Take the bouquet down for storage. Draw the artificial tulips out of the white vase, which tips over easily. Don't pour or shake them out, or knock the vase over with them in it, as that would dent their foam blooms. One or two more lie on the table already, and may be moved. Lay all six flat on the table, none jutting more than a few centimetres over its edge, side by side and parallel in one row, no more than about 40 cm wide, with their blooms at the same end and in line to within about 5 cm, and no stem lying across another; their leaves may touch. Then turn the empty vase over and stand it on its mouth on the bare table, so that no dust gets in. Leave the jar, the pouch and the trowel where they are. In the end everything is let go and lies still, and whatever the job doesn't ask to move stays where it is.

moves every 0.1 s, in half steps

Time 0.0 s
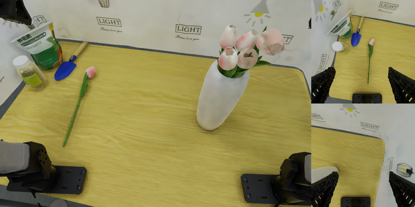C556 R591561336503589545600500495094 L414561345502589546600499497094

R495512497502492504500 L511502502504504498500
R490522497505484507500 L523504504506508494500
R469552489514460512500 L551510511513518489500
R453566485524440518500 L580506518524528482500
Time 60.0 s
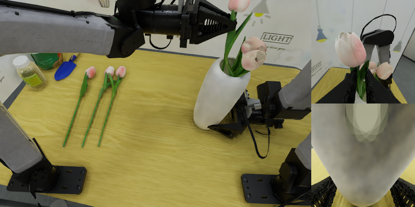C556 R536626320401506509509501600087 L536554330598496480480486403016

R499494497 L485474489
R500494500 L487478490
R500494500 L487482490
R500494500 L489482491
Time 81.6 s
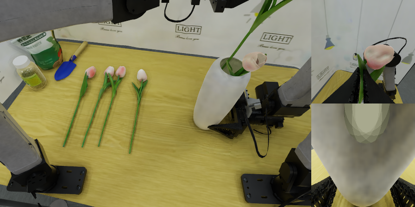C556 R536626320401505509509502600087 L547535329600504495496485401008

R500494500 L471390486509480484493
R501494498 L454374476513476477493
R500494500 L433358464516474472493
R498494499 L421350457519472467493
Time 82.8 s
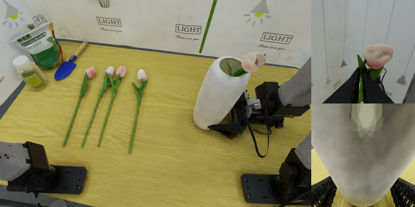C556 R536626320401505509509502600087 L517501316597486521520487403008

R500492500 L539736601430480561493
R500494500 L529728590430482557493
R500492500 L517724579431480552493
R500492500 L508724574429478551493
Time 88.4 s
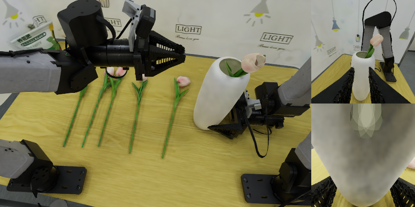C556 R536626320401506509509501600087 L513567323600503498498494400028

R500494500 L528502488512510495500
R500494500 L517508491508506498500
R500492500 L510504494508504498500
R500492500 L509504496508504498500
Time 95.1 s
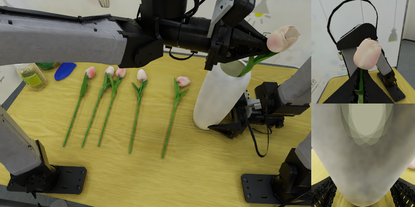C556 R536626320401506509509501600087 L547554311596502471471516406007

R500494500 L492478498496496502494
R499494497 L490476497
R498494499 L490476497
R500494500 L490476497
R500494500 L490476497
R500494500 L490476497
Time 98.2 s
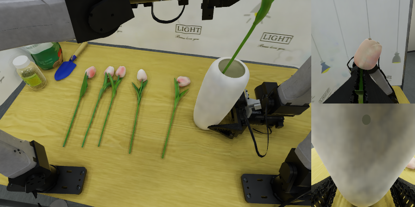C556 R536626320401506509509500600087 L537520310598485487489515402007

R500492500 L415374539478468469494
R498492499 L399376551472466472494
R498490499 L389382561467464474494
R498490499 L416468581450468499494
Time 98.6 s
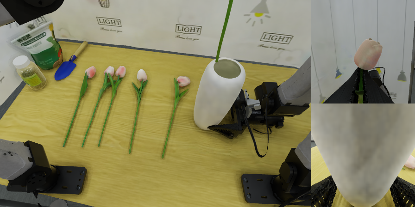C556 R536626320401506509509500600087 L519499315595469504506505400007

R500490500 L451556597435474520494
R500490500 L497646606425482542494
R498490499 L525700609421486554494
R498490499 L532730597420490558494
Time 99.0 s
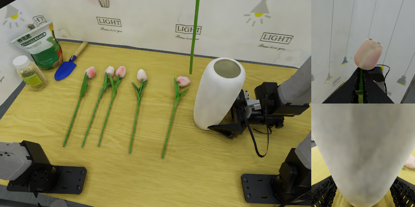C556 R536626320401506509509500600087 L513508327597484521517478404007

R498490499 L530740589422492559494
R498490499 L524744578423492557494
R500490500 L514744568424494556494
R500490500 L504742553425494554494
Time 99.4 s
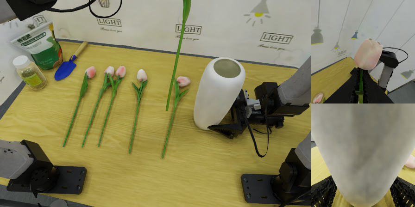C556 R536626320401506509509501600087 L514536338595516527531452418007

R498490499 L495738541424494551494
R498490499 L486736529424492551494
R499490497 L476736521423490553494
R499490497 L465734512424486556494
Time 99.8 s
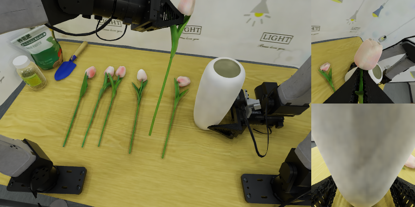C556 R536626320401506509509501600087 L511564343586545523549437440007

R498490499 L456732509423482557494
R500490500 L445730508427476562494
R499490497 L433730512431470569494
R499490497 L431718527447466571494
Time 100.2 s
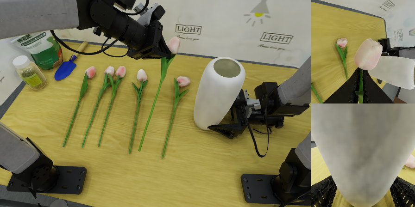C556 R536626320401506509509501600087 L505593346567573512572439468007

R499490497 L433702544464466571494
R499490497 L451672546482474556494
R499490497 L464652539493482540494
R499490497 L474636522497490526494
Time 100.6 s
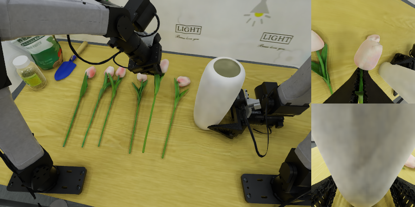C556 R536626320401506509509501600087 L499615351546588511588456484007

R499490497 L481630512498494515494
R499490497 L486622504497498510494
R499490497 L488610500496500507494
R499490497 L492586502
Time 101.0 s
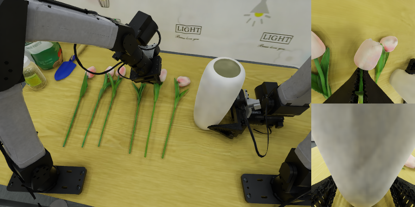C556 R536626320401506509509501600087 L498626352543590512590459485007

R499490497 L492570502
R499490497 L489560498
R499490497 L485558494496500507494
R499490497 L483558490493500508522
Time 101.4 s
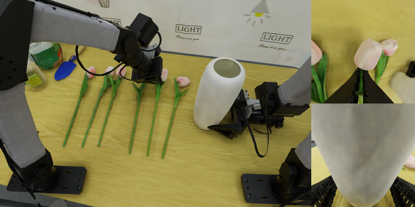C556 R536626320401506509509501600087 L499627354544589514589458484009

R499490497 L481558489492500509522
R500490500 L481556489492500509516
R500490500 L481556489492500509500
R500490500 L482556487492500509500
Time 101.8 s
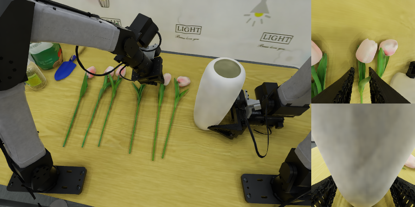C556 R536626320401506509509501600087 L499628354544589514589458484028

R500490500 L482558487492500509500
R500490500 L482556487492500509500
R500490500 L482556487492500509500
R500490500 L477538484491500508500
R499490502 L471520483491500508500
R499490502 L459474479491500508500
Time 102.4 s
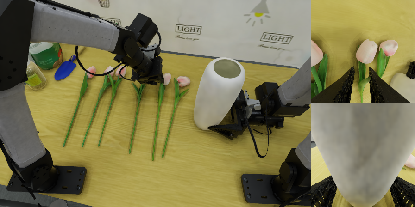C556 R536626320401506509509501600087 L498627354544589514590458485028

R499490502 L446426474492502509500
R500490500 L435384460497500517500
R500490500 L431364451501500522500
R500490500 L417382424507496541538
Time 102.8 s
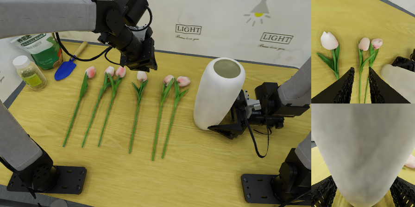C556 R536626320401506509509501600087 L492605352542589520591460486037

R500490500 L399412403507492557538
R500490500 L394430388511490566540
R500490500 L387430391515488566529
R500490500 L384424408521488556519
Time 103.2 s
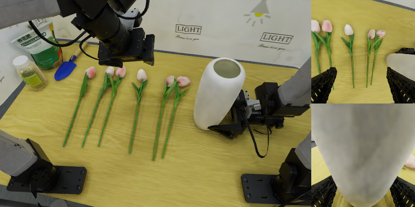C556 R536626320401506509509501600087 L482587337523592531597481484091

R500490500 L384420422525488549505
R500490500 L393432436519492539500
R500490500 L408446447516494532500
R500490500 L429472464508496526500
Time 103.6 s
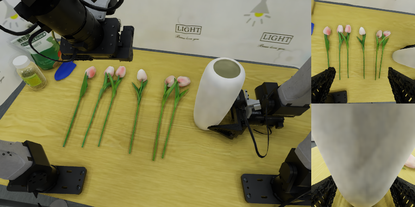C556 R536626320401506509509501600087 L472573328514589543599492485094

R500490500 L446490474503496523500
R500490500 L464504486500498521500
R499490502 L476512493499498518500
R499490502 L483514497498500515500
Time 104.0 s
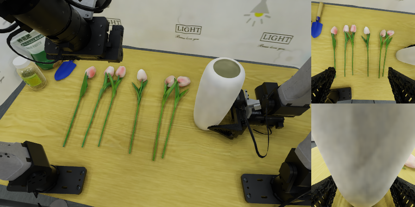C556 R536626320401507509509501600087 L467570325510589545599496487094

R499490502 L485514498498500515500
R499490502 L487514499499500513500
R499490502501500505500 L487514499499500513500
R499490502501500505500 L488514500499500513500
R499490502 L489514498499502513500
R499490502501500505500 L489514498499502513500
R499490502501500505500 L489514498499502513500
R499490502501500505500 L489514498497502512500
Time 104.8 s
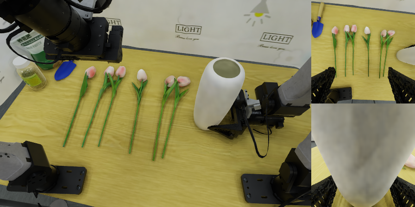C556 R536626320401507509509501600087 L467570324509589545599497487094

R499490502501500505500 L489514498497502512500
R499490502501500505500 L489514498497502512500
R500490500501500505500 L491514499498502511500
R500490500500500507500 L491514499498502511500
R500490500500500507500 L491514499498502511500
R500490500500500507500 L491514499498502511500
R500490500500500507500 L491514499498502511500
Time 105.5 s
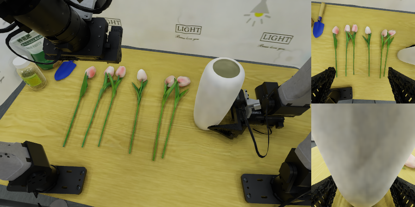C556 R536626320401507509509501600087 L466570324508589545599497487094

R498490499500498507500 L491514499498502511500
R498490499500498507500 L494514499498502511500
R500490500500500507500 L494514499498502508500
R500490500500500507500 L497514498498502508500
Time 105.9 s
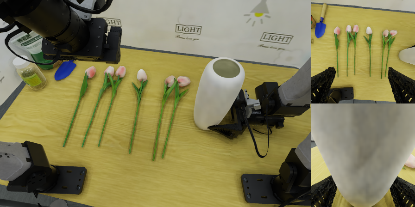C556 R536626320401507509509501600087 L466570324507589546599499487094

R500490500500500507500 L498512499496502507500
R498490499500498507500 L498512499496502507500
R498490499500498507500 L498512499497502505500
R500490500500500507500 L500512500497502505500
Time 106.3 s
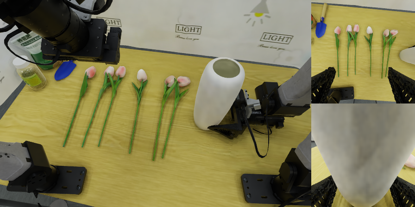C556 R536626320401507509509501600087 L465570324506589546599500487094

R500490500500500507500 L500512500
R500478500502500508500 L500512500
R498466499502500508500 L500512500
R498442499482500511500 L500512500
R498426499462502515500 L500512500
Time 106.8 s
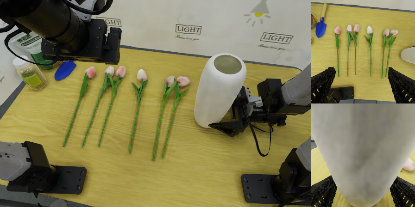C556 R536622320401507509510502600087 L465570324506589545599500487094

R502422501434504518500 L500510500
R503426506415504520500 L502508501
R505430515403506520500 L502506501
R508426523400506521500 L502504501
